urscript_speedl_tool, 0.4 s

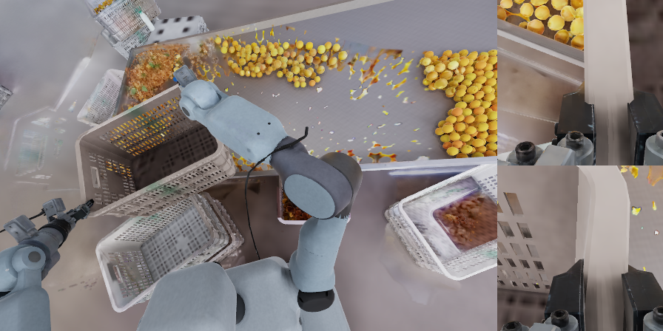R -341 607 529, -37 66 65, 86 -1 51, 17. L -733 610 149, -26 70 66, 93 -1 38, 12. Camera 1429, -23 91 34, 97 25 0

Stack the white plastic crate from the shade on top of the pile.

speedl(in_tool([-0.048, -0.195, -0.054, 0.12, 0.00, -0.11]), a=5) # right
rq_move(255) # right
speedl(in_tool([-0.122, -0.148, -0.126, 0.11, 0.00, -0.11]), a=5) # left
rq_move(255) # left
